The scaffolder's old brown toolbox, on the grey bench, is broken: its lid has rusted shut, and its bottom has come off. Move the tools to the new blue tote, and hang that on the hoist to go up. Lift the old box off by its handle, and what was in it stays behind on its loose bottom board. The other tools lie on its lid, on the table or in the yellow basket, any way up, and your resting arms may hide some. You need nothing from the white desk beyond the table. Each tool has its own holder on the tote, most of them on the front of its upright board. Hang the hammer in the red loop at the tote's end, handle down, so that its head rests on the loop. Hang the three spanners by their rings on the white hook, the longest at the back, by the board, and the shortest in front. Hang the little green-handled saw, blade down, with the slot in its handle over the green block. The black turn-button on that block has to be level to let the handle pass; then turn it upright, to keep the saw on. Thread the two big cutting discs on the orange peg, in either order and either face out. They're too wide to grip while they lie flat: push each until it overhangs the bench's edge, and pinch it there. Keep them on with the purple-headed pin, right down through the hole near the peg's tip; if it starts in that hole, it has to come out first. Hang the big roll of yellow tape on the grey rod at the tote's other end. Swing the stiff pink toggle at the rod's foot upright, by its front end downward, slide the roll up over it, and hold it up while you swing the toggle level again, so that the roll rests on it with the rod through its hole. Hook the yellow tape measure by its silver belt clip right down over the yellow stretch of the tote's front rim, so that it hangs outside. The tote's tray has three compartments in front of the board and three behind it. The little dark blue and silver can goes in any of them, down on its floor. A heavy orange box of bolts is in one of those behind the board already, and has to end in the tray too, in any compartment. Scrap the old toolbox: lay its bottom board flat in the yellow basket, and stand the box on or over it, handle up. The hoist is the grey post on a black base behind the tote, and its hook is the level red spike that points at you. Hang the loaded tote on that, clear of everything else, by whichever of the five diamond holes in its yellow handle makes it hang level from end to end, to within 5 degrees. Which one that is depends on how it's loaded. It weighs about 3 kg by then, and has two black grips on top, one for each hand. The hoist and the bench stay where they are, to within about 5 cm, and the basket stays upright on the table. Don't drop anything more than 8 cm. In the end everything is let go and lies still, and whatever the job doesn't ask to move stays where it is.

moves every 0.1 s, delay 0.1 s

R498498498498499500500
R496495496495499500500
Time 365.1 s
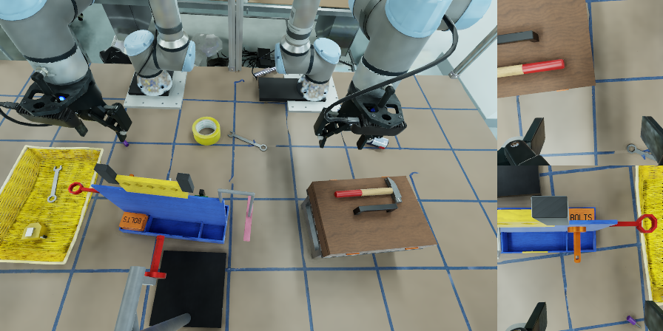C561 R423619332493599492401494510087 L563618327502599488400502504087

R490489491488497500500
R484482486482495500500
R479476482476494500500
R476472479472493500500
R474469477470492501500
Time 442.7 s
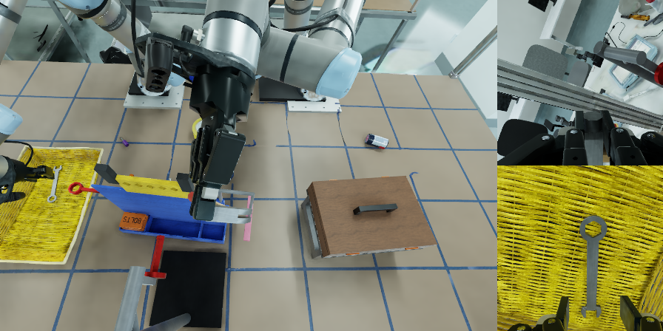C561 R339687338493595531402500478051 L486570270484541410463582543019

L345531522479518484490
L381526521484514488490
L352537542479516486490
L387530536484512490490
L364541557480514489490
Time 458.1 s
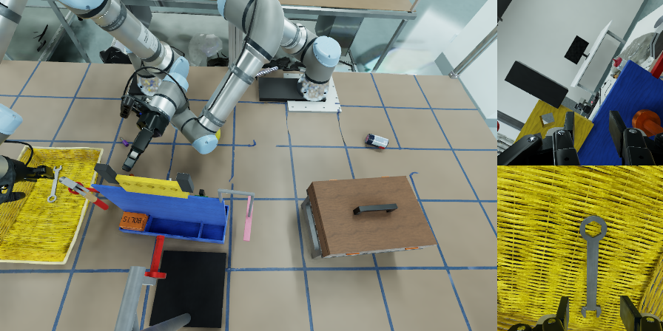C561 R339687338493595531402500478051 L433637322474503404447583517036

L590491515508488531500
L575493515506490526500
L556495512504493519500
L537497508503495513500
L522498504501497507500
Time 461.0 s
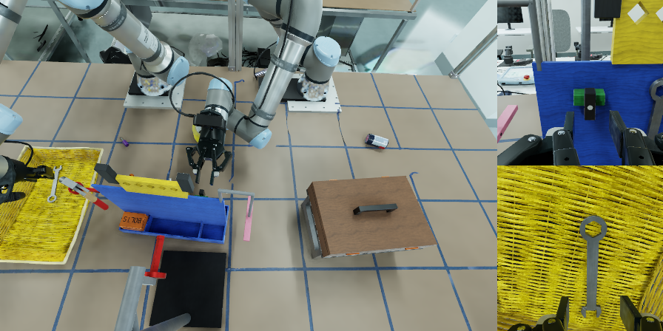C561 R339687338493595531402500478051 L478652318489521403401500511036

hold
hold
hold
L499500500500500500490
L499500499500500500490
L499500496500500500490
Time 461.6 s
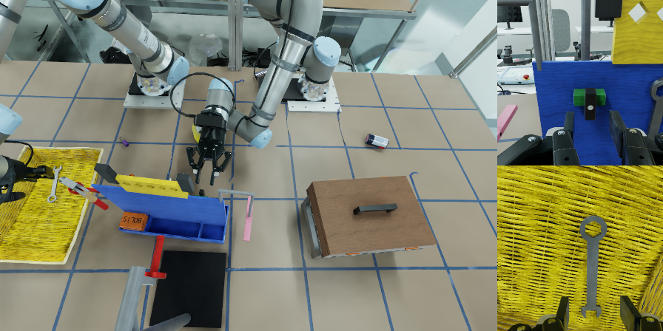C561 R339687338493595531402500478051 L478652318489521403401500511036

L499500493
L499501493
L499502492
L499503492
L499502492
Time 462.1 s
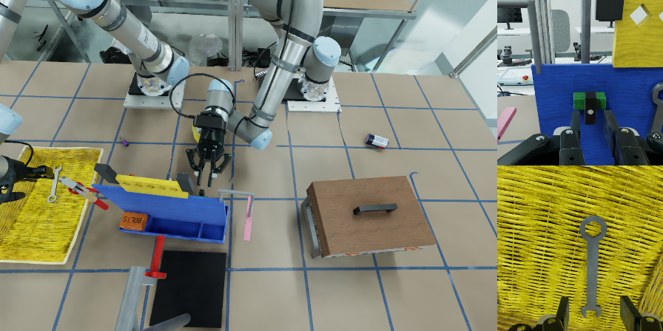C561 R339687338493595531402500478051 L478651316489521403401500511025

L499502492
L499502493
L499502493
L499502494
L499502494
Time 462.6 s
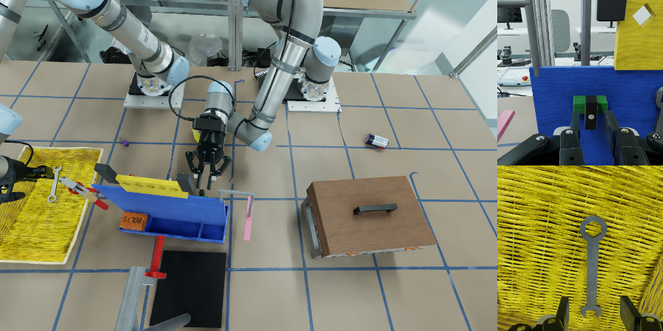C561 R339687338493595531402500478051 L478651314489521403401500511025

L499503494
L499503495
L499503495
L499502495
L499502495
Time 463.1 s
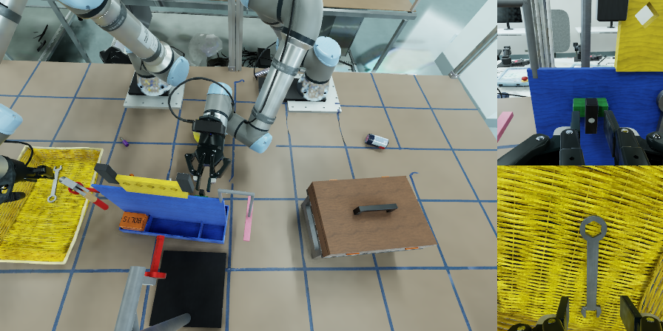C561 R339687338493595531402500478051 L478651313489521403401500511025

L499502495
L499502495
L499502496
L499502496
L499502497
